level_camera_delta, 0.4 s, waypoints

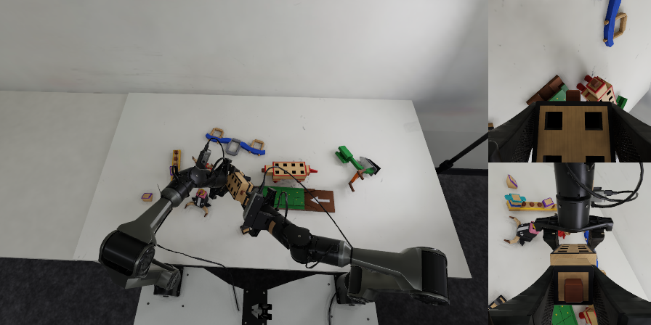R 5 747 282, -55 48 68, 38 -59 72, 31. L -51 853 405, 51 78 37, 40 -59 70, 63. Camera 996, -1 88 48, 100 1 0

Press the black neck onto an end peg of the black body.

R500505504500500499469 L502501495498500499459
